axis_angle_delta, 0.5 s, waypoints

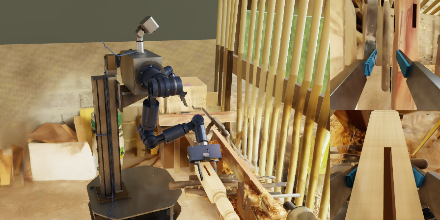R 225 -607 89, -13 -71 -70, -99 17 1, 68. L 525 327 124, 39 -21 -90, -21 -97 14, 38. Base. Head -6 51. Camera -442 -1749 914, 34 88 -34, 93 -36 0

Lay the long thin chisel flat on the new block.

right position: 0.0 0.0 -0.7; rotation: 0.40 0.43 0.81 0.2; gripper: 2.7
left rotation: -0.08 -0.52 -0.85 0.1; gripper: 3.8
base: 0.0 0.0 0.0
head: 0.0 -0.1
